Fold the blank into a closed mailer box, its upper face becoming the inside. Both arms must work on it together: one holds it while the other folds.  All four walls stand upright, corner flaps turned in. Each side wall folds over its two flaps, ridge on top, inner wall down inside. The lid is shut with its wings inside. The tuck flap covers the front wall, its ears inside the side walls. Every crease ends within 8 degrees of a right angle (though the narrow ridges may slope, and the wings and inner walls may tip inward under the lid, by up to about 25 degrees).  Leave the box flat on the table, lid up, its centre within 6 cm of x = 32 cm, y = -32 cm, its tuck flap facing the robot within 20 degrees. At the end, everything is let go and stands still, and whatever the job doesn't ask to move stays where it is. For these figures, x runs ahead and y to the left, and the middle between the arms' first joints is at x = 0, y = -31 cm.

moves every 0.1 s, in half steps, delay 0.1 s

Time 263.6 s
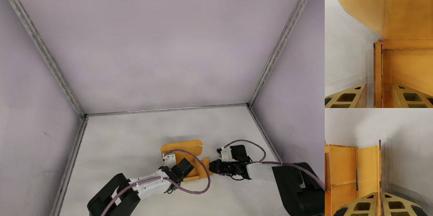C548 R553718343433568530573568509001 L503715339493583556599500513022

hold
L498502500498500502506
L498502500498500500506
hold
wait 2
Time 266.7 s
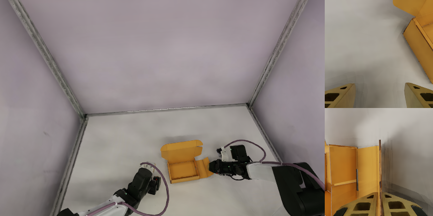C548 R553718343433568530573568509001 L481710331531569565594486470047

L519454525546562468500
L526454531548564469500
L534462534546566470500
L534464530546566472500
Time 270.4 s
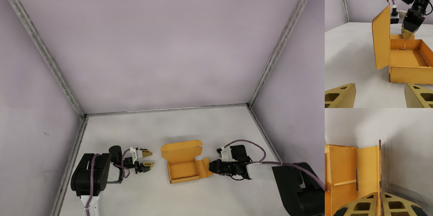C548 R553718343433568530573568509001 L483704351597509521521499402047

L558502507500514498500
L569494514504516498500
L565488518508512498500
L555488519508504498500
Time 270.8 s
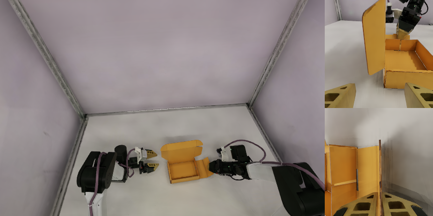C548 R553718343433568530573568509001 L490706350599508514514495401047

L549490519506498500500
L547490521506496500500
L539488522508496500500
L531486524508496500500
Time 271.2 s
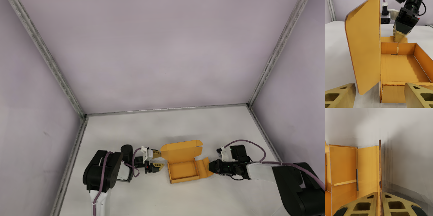C548 R553718343433568530573568509001 L497707350599508511511495401047

L525488523508496500500
L525488521508496500500
L527490519508496500500
L523490515508496500492
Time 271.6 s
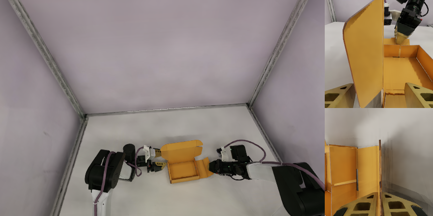C548 R553718343433568530573568509001 L499706351599508511512495401047

L519490513508496500492
L515488511508496498487
L514490509508496498491
L514490507508498500488
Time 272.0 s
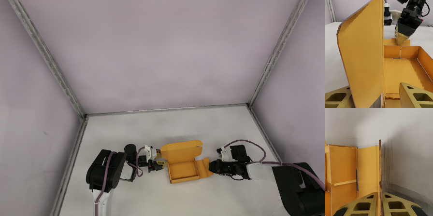C548 R553718343433568530573568509001 L500706351599508512512495401036

L512492505506498500492
L512494503506498500490
L512494501506498500494
L512494501506498500493
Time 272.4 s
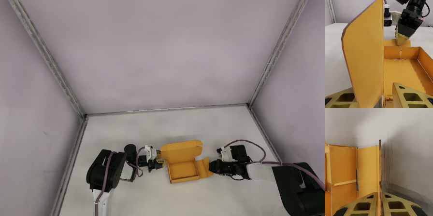C548 R553718343433568530573568509001 L500706351599508512512496401021

L512494499
L512494499504498500494
L512494499
L512494501
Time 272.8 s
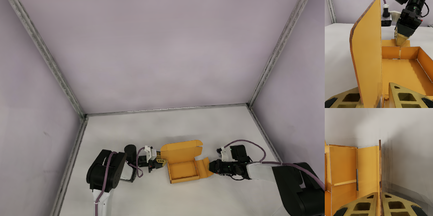C548 R553718343433568530573568509001 L500706351599508512512496401014

L512492503506498500500
L512492503506496500500
L512494503506496500500
L510494503
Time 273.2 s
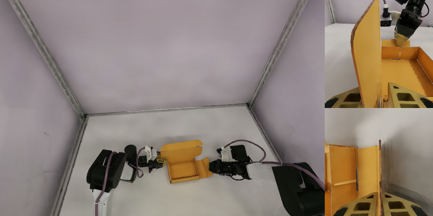C548 R553718343433568530573568509001 L501706351599508512513496401013

L506494504
L500494504
L500496502
L500496500
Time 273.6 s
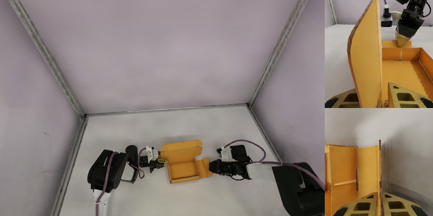C548 R553718343433568530573568509001 L502706351599508513514498401013

L500496500
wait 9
L500496498500502500495
L500496498500502500495
L500496498500502500491
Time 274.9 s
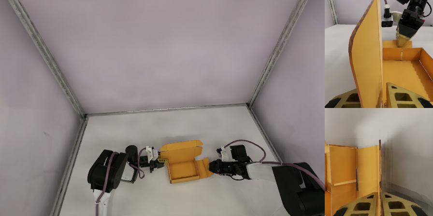C548 R553718343433568530573568509001 L502706351599508514514498401008

L500498498500502500494
hold
hold
hold
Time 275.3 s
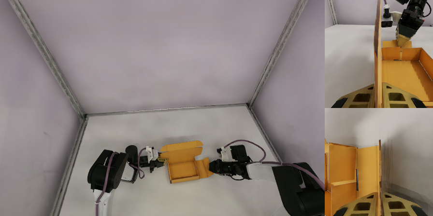C548 R553718343433568530573568509001 L502706351599508514514498401001

hold
hold
hold
hold
hold
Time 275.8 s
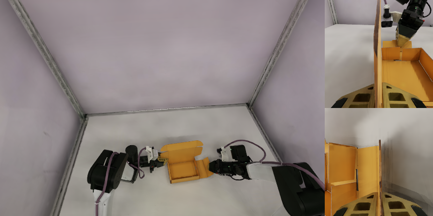C548 R553718343433568530573568509001 L502705351599508514514498401001

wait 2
L500500498
R500496500507504486500 L500500496
R498492500511510475500 L500500494
R498484500516512463500 L500502494
R498478500518514459500 L500502496
R496474502518512459500 L500504494
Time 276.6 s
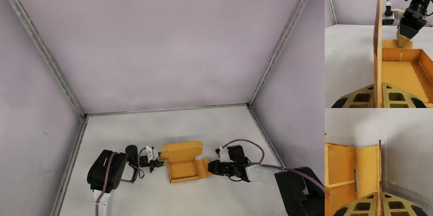C548 R553717343440573533579561510001 L502705351599508514514498401001

R494472504520512457500 L500506496
R492468506522512457500 L500508496
R487462509524510457500 L500510498
R479454513526508457500 L500510500
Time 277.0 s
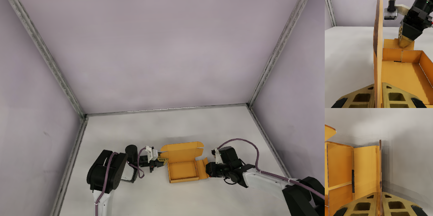C548 R551715341461582542592538511001 L502704350599507512512499401001

R473450517528506459500 L500512500496496502500
R465448518526502461500 L500514500494496502500
R459448518524500463500 L500516500494496504500
R453452519522496463500 L500518502492496504500
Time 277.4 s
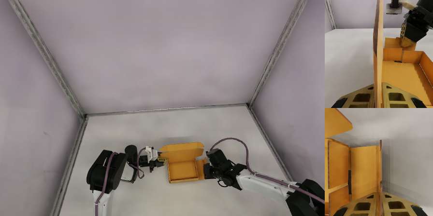C548 R550712340483586548599514510001 L502703350599506512512502401001

R453462519520496463500 L500518500492498504500
R463474518515496473500 L502518502490498501500
R473484517515498473500 L502516500490498501500
R475488515513498473500 L504516500492498502500
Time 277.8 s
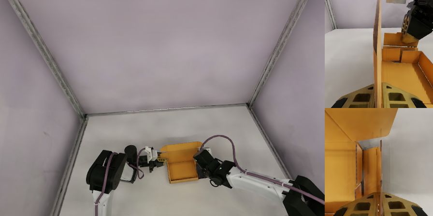C548 R544707340496585552599497512001 L502703350599506512512502401001

R479492513512498471500 L504516500492498502500
R481494511512498465500 L502514500492498502500
R489496509512500457500 L502512502494498502500
R500498508512502463500 L502510502
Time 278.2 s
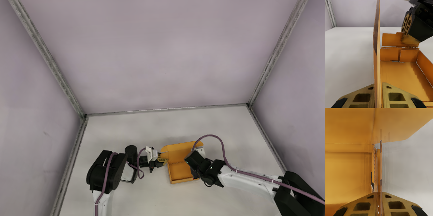C548 R540706341504584555598485515001 L502704350599507512512500401001

R502496506509502474500 L502510502
R502496506509502484500 L502506502
R502496506507502488500 L500506502
R500496506507502490500 L500504502
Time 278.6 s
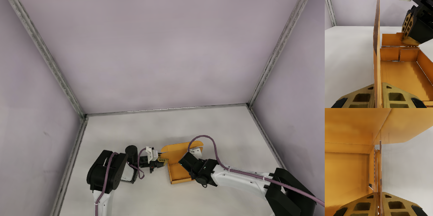C548 R539706341512582556596476515001 L502705350599507513513500401001

R500496506507502490500
R500496506507502490500
R500494506509502490500
R500496506506502492500
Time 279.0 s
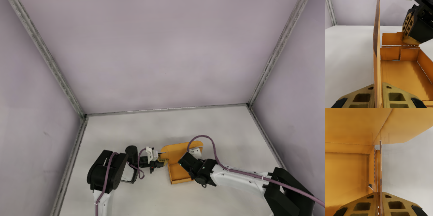C548 R539706341514582556595474515001 L502705350599507513513499401001

R502494506506502496500
R502496506
R502496506
R502496504
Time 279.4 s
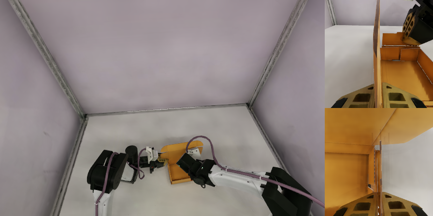C548 R539706341516581557595471514001 L502705350599508513513499401001

R502496504
R502496504
R502496504
R502496504
R502496504
R500496504
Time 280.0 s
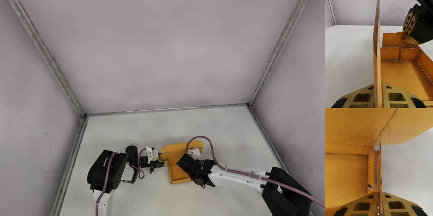C548 R539706341516580557595471514001 L502705350599508513513499401001

R500496504
R500498504
R500498504
R500498504
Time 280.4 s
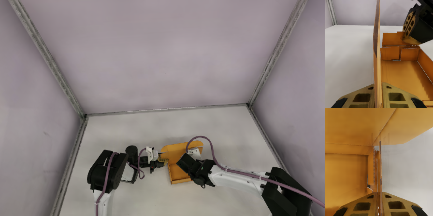C548 R539706341516580558595471514001 L502705350599508513513499401001

R500498504
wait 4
R500498504 L500498498
R500498504
R498498506 L500498496
R498498506 L500498496
R496498506 L500498496
R496498506 L500498494
R496498506 L500498494
R496498504 L500500496
R496498504 L500500496
R496498504 L500500496
R498498504 L500500496
R498498504 L500500496
R496498504 L500500496
R498498504 L500500496
R498498504
R498498504
hold
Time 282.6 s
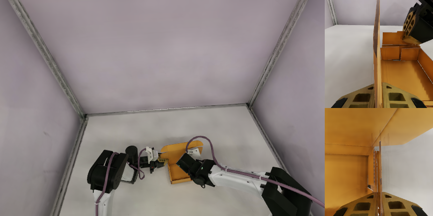C548 R539706342516580558595471514001 L502705350599508514514499401001

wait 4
L500498498
L500498496
L500498496
L500498496
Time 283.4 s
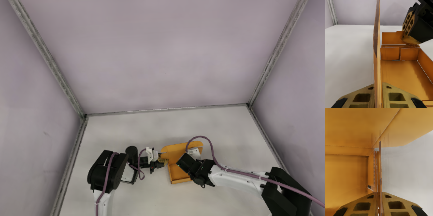C548 R539706342516580558595471514001 L502705350599508514514499401001

hold
hold
R498498500500500500514
R500500500500500500507
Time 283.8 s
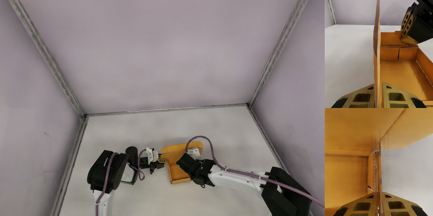C548 R539706342516580559595471514002 L502706349599508514514499401001

R500502496
R511518479490496493500
R515524473486496491500
R515522475486496491500
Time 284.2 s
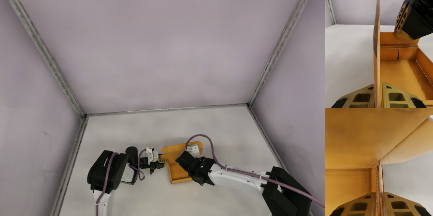C548 R537703345514577563596474511005 L502706349599508514514499401001

R515522475486496491500
R515522475486496491508
R511520479488496493508
R507514484492496496500
R501506490
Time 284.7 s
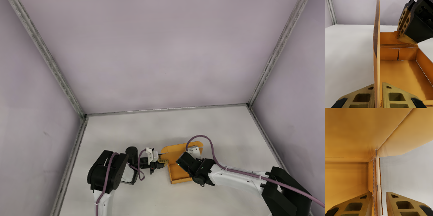C548 R539705343516579560595472512012 L502706349599508514514499401001

R498502496
hold
R480490501499498514518
R460482498496498528518
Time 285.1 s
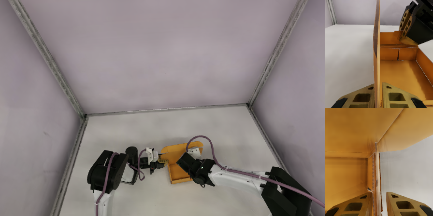C548 R539706342516580558595472513016 L502706349599508514514499401001

R458476502496498536510
R458470508498500542500
R457464512502502546500
R459466516505504548500
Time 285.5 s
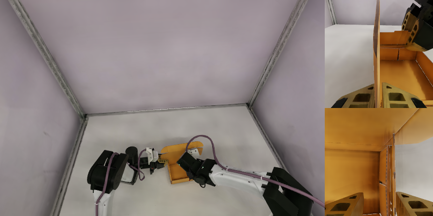C548 R536707340507585553597482517030 L502706349599508514514498401001

R459474514505506548500
R457476514505506550500
R455478518508504542500
R455476520510504535500
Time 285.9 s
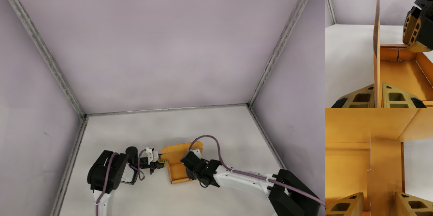C548 R533708339495586550599497516030 L502706349599508513514498401001

R455478522511504527500
R459484520511504521500
R463492518511504519500
R467498518509504515500
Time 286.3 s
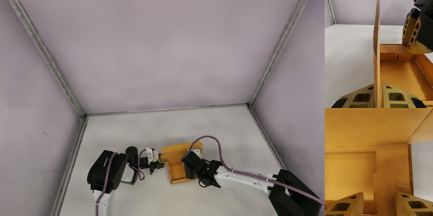C548 R531708339490585551599503515030 L502706349599508513514498401001

R469502514507502512500
R473506513507502512500
R473506513507502512500
R475506513507502512500
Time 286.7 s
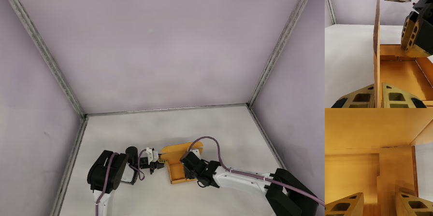C548 R530709340489585551599504514030 L502706349599508513514498401001

R475506513507502510500
R475500513507500510500
R475496513507500510500
R477494511507500510500
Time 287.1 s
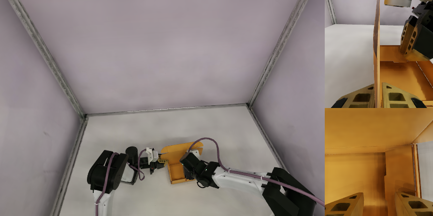C548 R530711340489585551599505514030 L502706349599508513514498401001

R477494511507500510500
R477494511507500510500
R479494511505500510500
R486494507506502508500
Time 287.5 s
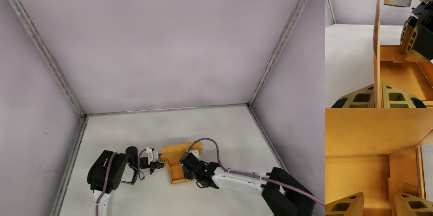C548 R529711341487584552599506514030 L502706349599508513514498401001

R492496504
R496498502
hold
hold
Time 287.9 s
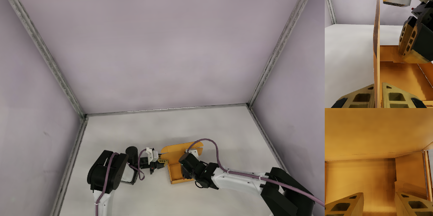C548 R526710341484582554599509514030 L502706349599508513514498401001

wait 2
R504488498498500502500
R508474496498498506500
R526470497497498512511
R544462500497498516511
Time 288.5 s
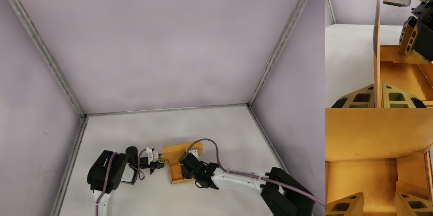C548 R526710341484583554599510514030 L502706349599508513514498401001

R558464507499500518515
R551468513501498520509
R532476510501494516505
R516486507501492516500
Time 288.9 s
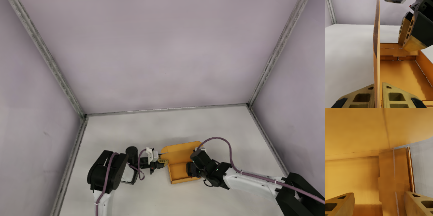C548 R536708341479583552598518510049 L502706349599508513514498401001

R506490506503492518500
R504492506505494518500
R498490508505494518500
R490490507505494518500
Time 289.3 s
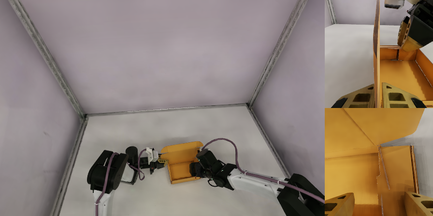C548 R539711341476583551597522510049 L502706349599508513513498401001

R488492507505494518500
R486492505505494516500
R482492503503492516494
R482490505503494514494
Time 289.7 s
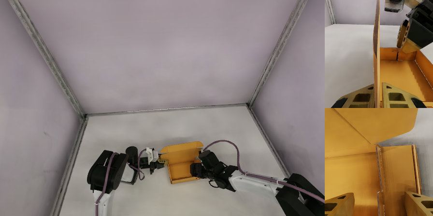C548 R539712341472581551596527511048 L502706349599508513513498401001

R486490507503496510500
R492492508504498506500
R496494506
R498496504
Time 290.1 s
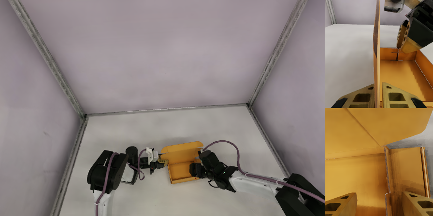C548 R537712341468580551595530512044 L502706349599508513513498401001

R498496504
R498496504
R498496504
R500496504
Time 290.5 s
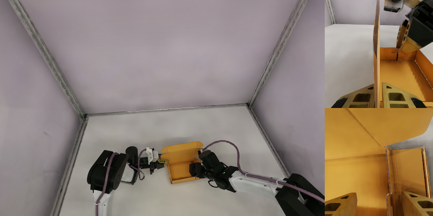C548 R537712342467579552594531513044 L502706349599508513513498401001

R500498502
hold
hold
hold
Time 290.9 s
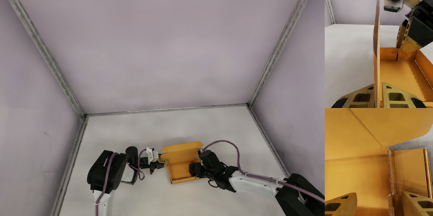C548 R536711342467579552594531513044 L502706349599508513513498401001

R502492502
R502486500500500498500
R514482501500500496520
R526478503500500494520
R524486501500500496512
R516490499
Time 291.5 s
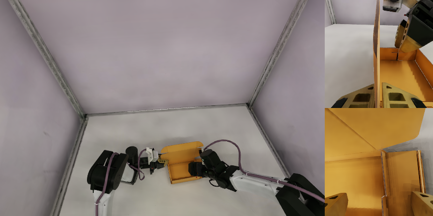C548 R538711343468579552595531512064 L502706349599508513513498401001

R506500494500496500500
R506506492500496502500
R508510494
R504508498
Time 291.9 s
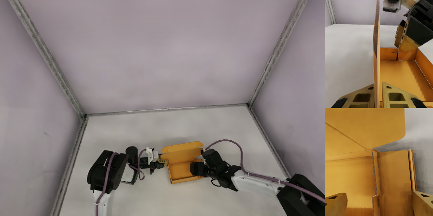C548 R540712342468580551595530511064 L502706349599508513513498401001

hold
R498504502
R502510502502498498500
R504512500
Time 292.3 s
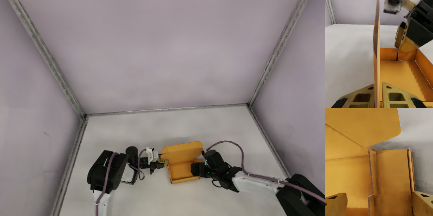C548 R541713342467579552594532512064 L502706349599508513513498401001

R502510500
R502504500
hold
hold
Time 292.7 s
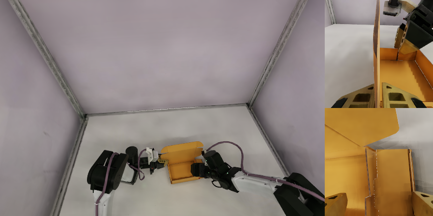C548 R541714342467579552594531512064 L502706349599508513513498401001

R494502498500500496513
R488504497500500492513
R486502497500500492507
R484502499503502490510
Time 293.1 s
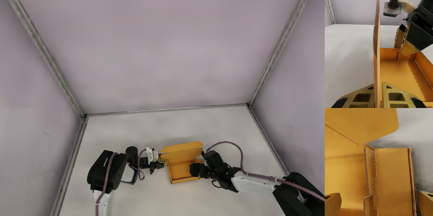C548 R541715342468580551594531512077 L502706349599508513513498401001

R482498503505502488510
R484496505505504490506
R487494509504504492500
R492496508502504494500
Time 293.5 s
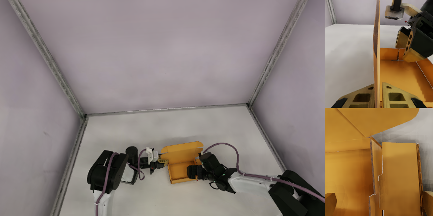C548 R539717341471581551596526514087 L502706349599508513514498401001

R494498508502504496500
R494498506
R494498504
R494498504
